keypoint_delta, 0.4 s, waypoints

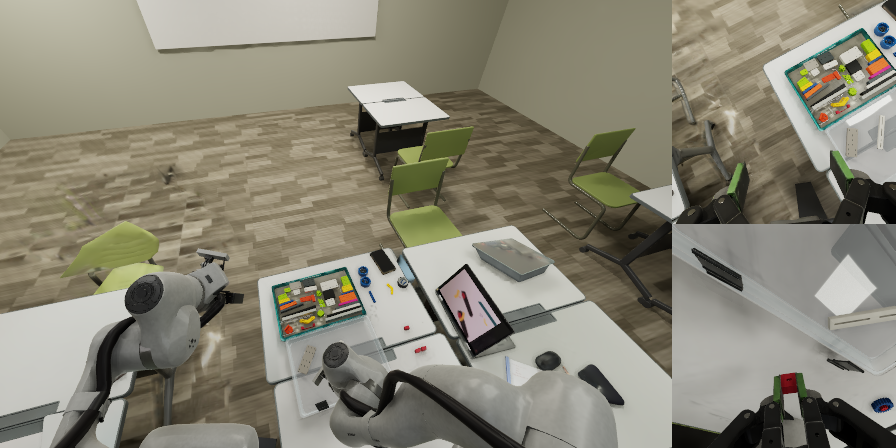R 80 1050 215, 22 97 -13, 50 0 86, 18. L -324 741 428, 4 87 49, 100 1 -9, 88. Camera 1137, 1 71 70, 100 -1 0

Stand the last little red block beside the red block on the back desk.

R598485610523500531494500505
